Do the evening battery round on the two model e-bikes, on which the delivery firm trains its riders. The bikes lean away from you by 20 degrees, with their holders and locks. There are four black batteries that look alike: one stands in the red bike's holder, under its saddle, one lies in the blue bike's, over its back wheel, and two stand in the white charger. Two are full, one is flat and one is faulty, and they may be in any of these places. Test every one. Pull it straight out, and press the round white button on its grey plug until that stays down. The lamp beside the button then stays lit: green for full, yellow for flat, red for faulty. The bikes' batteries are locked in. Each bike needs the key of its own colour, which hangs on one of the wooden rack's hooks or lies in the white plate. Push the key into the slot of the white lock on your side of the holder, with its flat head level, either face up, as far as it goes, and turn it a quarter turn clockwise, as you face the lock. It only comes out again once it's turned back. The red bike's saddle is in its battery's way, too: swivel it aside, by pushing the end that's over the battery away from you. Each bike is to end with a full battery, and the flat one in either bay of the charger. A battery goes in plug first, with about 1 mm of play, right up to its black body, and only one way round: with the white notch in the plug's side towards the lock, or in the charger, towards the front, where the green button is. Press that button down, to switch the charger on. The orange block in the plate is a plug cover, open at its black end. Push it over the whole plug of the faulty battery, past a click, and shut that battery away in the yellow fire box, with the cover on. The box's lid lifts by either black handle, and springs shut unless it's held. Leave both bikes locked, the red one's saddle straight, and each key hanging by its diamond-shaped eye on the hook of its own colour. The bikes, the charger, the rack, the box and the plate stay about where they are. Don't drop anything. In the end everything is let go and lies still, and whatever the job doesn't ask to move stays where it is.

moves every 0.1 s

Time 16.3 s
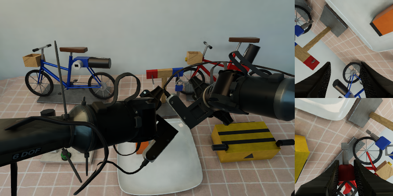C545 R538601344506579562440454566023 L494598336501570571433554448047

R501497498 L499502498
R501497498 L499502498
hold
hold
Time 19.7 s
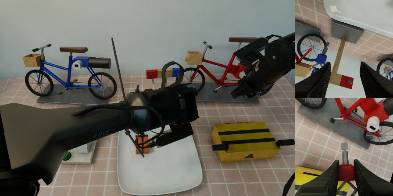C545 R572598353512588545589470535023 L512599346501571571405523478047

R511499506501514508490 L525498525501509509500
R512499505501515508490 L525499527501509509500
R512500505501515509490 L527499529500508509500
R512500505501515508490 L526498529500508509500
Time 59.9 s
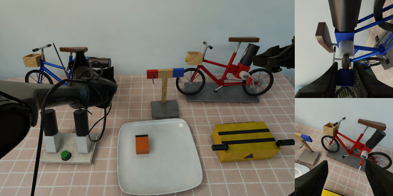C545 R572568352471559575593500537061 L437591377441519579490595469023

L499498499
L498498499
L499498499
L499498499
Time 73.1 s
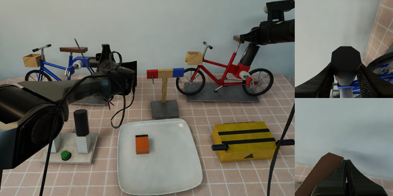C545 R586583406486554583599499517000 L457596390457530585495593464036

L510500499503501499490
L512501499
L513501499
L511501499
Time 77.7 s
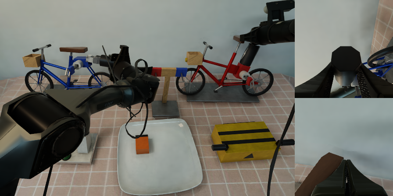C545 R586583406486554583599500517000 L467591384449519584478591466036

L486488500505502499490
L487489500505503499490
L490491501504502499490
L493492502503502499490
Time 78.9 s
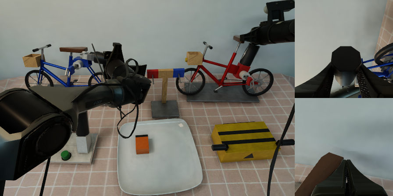C545 R586583406486554583599500517000 L463588384452516586478593471036

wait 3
R505492490 L500492490498500499490
R510485481 L499485480496500499490
R512477473 L501480469496501498490
R513470470 L504479463496501498490
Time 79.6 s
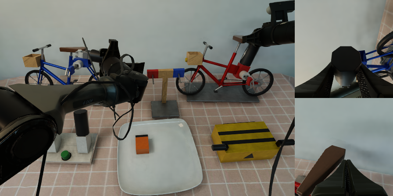C545 R586582400484556582598501519000 L462583378453518586480593469036

R515470475 L506485467497501498490
R511470473503500500500 L509486467496504501490
R505471469502499500500 L511485465495506504490
R502474471502498500500 L511487468495506506490
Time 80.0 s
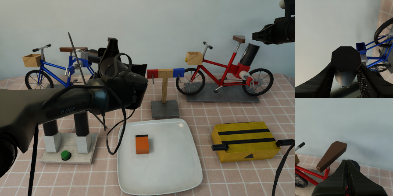C545 R586574391482555581598501521000 L465576368458521588477592468036

R492477473502495500500 L513489473494507507490
R482481474501493500500 L513492476494508509490
R474484473501491501500 L513493476493509510490
R481487481501493501500 L511496483495507508490
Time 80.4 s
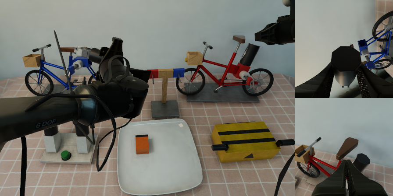C545 R580570382474555579596503529000 L469572360464521591466588466036

R478487481501492501500 L511497483495508508490
R474486479501491501500 L512497481494509508490
R470486474501490501500 L514496478494511510490
R478487481501493501500 L512497484495508507490
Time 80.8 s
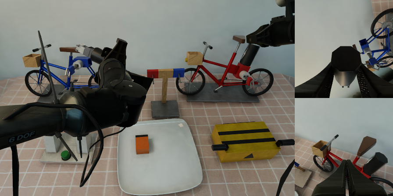C545 R572568377466555576593504538000 L471570355470522593457584466036

R477487481501492501500 L511498483495508508490
R474487479501491501500 L511499481495509509490
R470486474501490502500 L512498477494511510490
R478487480501493501500 L510500483495509508490
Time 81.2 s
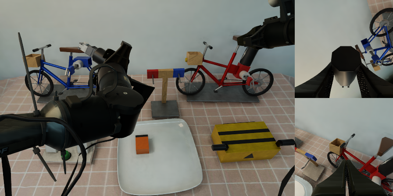C545 R561566369456555571587507548000 L474567349478523595446578468036

R477487480501493501500 L509500483496509508490
R474487479501492501500 L509500481496510509490
R470487475501490502500 L511499478496511510490
R478489481501492502500 L509500484496509508490
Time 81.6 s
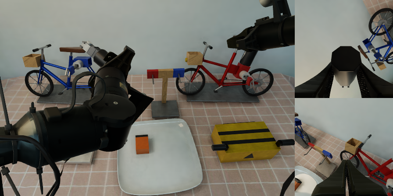C545 R551564362448555566582509557000 L476565343485524596436572472036

R477489480501492502500 L508501483496509508490
R475488478501492502500 L508502481496510509490
R470487475501490502500 L509502478496511511490
R477488481501492501500 L508502484497509509490
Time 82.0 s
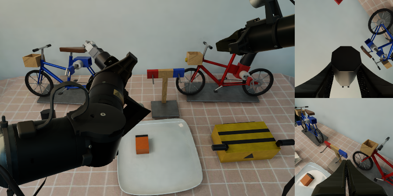C545 R542562355440554559575511565000 L478564337493525596427565477036

R477488481501492501500 L507503483497509509490
R475488478500492501500 L507503481497510509490
R470487475500490502500 L507503478497512511490
R478489480500493502500 L506503484498509508490
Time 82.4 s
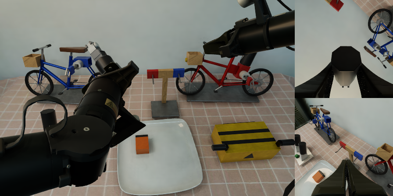C545 R532559349434554552567512573000 L479563332500526597420558484036

R478490480500493502500 L505504484498509509490
R475489479500492502500 L505504482498510509490
R470488475500491503500 L506504479498512511490
R478489481500493502500 L506505484498509509490
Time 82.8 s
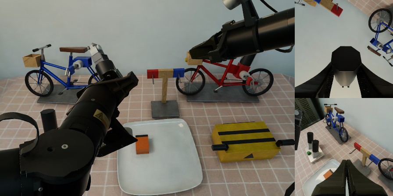C545 R522558342428553544559513580000 L479563326507527596414551493036

R478488481500493503500 L505506484498509509490
R475487479500493503500 L504506482498510510490
R470485476500491503500 L504506479499512511490
R478486482501493502500 L504506484499510509490
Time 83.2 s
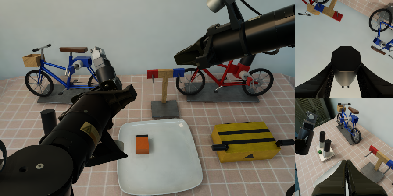C545 R513557334423553535550516585000 L479563321515527595410543501036

R478485482501493503500 L504507485499510509490
R475484481501492503500 L504507483499511510490
R471483479500492503500 L504507481500511511490
R477485483500493503500 L504507485500509509490
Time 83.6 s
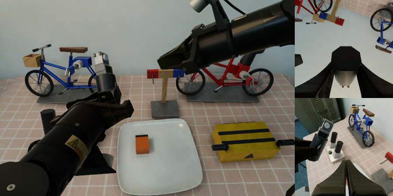C545 R504553327418551527540517590000 L479564316522528593407535511036

R481488486500495503500 L503507487500508508490
R484491489500496502500 L502507489499507507490
R485491491500496502500 L503506489499507507490
R487491494500497502500 L504506490499507506490
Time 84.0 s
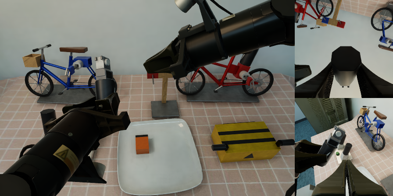C545 R498552322416550521534518592000 L479564313526528592406529518036

R490492496500498501500 L504506492499506505490
R492493497500498501500 L504506493499505504490
R493494498 L504506494499504504490
R494495498501499501500 L504506494499504504490
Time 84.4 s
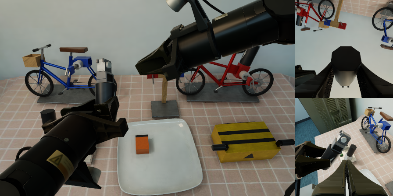C545 R495551320415549518531519593000 L479565312529529591406526522036

R494494499500499501500 L504506494499504504490
R495494500501499501500 L504506494499504504490
R497494502 L504505495499503503490
R499495502 L504505496499503503490
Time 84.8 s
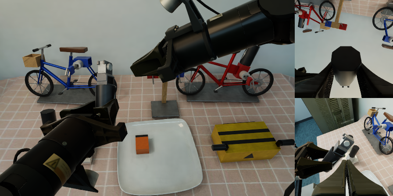C545 R493551319414549516529519594000 L479565311530529591406524524036

R500495503 L504505497499502502490
R501495504 L504505497499502502490
R502495504 L504504497
R502495505 L503504498
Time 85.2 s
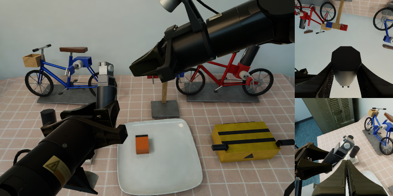C545 R492550319414549516528519594000 L479565310531529590406523525036

R501496504 L502503499
R501498503 L502502500
R501500502 L501502500
R501501502
R501501502
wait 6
R487505502500502500500
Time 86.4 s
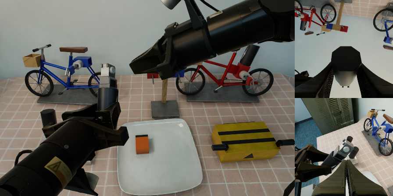C545 R492549319414548517529518594000 L479566310532530590406523525036

R474510505500503500500
R471512506
R474511505
R480508503
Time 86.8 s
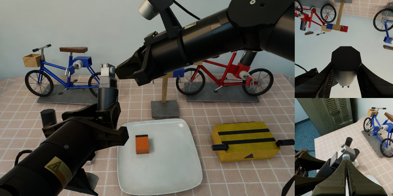C545 R484554321415549518531519593000 L479566310532530590406523525036

R483506503
R488503502
R492501500 L501498500
R494501499 L503497499
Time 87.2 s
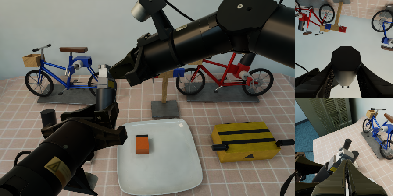C545 R482555323415549520532519593000 L478567310530531590406523524036

R495501498 L503497499
R506495496 L503498499
R514491493 L503498499
R519489492 L502498499
R516490492 L500498501
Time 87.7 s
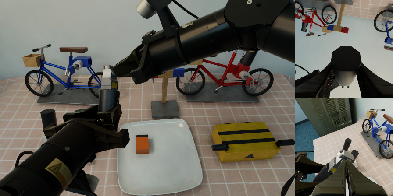C545 R485553322415548520532518593000 L480567309533531589406522527036

R516491493 L498498502
R515492493 L497499502
R515492493 L497499502
R514493493 L497500502
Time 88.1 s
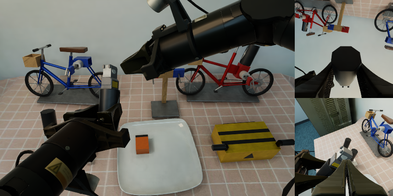C545 R488551321415549520532518593000 L480566309533530589406522527036

R512494493 L498500501
R511494493 L498500501
R511494493 L498500501
R511493493
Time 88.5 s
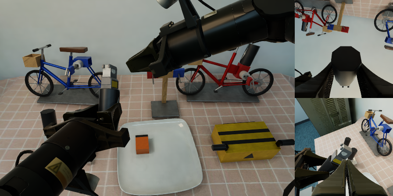C545 R491549320415549520532519593000 L480566309532530590406522526036

R509495494
R506497494
R504498495
R503498495
R503498495
R503498495
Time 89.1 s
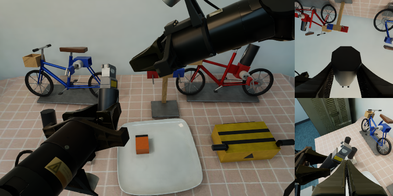C545 R492549320415549520532519593000 L480566309532530590406522526036

R503498496
R502498498
R501499499
hold
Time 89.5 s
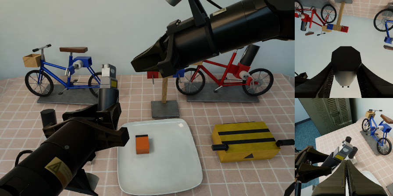C545 R493548319415549519531518593000 L480566310532530590406522526036

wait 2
R513504505500505500540 L507505503496498502490
R527509510499510500540 L515510506492495503490
R537512515499513500540 L520514509488493504490
R528508514500511500528 L515513506490495504490
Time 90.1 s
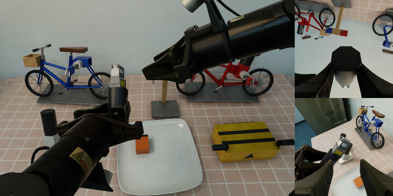C545 R502551321417550525539520590049 L484568312526537589404522519036

R528508516500512500514 L515516505489495505490
R531509517499513500505 L517519506489495505490
R538511520499515500500 L521522507487494505490
R529508516500512500500 L516518504490496504490
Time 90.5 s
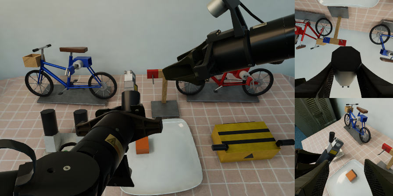C545 R512555325421551536551521583058 L490574314519548585402519511036

R529509516500512500500 L517520503489496504490
R531510518500513500500 L519523503488496504490
R537512521499515500500 L522527504486495504490
R528509518500512500500 L517522502489497503490
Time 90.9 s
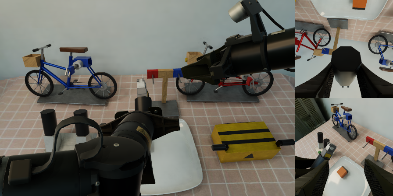C545 R522558330427551545562522575058 L497581316512559580401516503036

R528509518500513500500 L517524502489497503490
R531511520500514500500 L520528502488496504490
R536513524499516500500 L524532502486496504490
R527509519499512500500 L517525500489497503490
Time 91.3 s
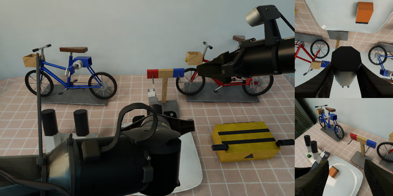C545 R532562336434552555572523565058 L503589318505568573401511497036

R527509520499512500500 L517527499488498502490
R530512522499514500500 L519530499487497502490
R535516527498517500500 L523535500486497502490
R526514522498513500500 L517527498489498501490
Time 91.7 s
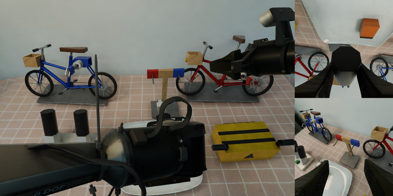C545 R541564341443552563581523554058 L509599318501577564401508492036

R526514523497513500500 L515527497489498501490
R529516525497514500500 L517529497488498501490
R535518529497516500500 L520535498487497501490
R528515524498513499500 L515528496489498501490
